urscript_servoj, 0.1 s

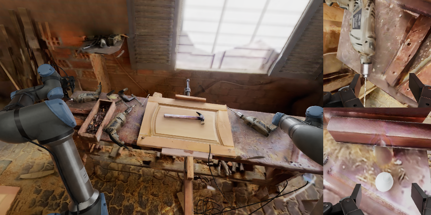R joints -119 -125 -89 -43 63 -297, 504 -955 105, -5 -50 -86, -99 11 0, 70. L joints -61 -126 -75 -46 82 101, 788 638 183, 41 7 -91, -88 -26 -41, 69. Camera -111 2 995, 70 -1 -71, 2 -100 3
servoj([-2.0743, -2.1758, -1.5572, -0.7508, 1.0937, -5.1836]) # right
rq_move(50) # right
servoj([-1.0575, -2.1925, -1.3131, -0.8014, 1.4286, 1.7659]) # left
rq_move(55) # left

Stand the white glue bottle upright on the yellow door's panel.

servoj([-2.0768, -2.1856, -1.5586, -0.7387, 1.0948, -5.1873]) # right
rq_move(51) # right
rq_move(53) # left
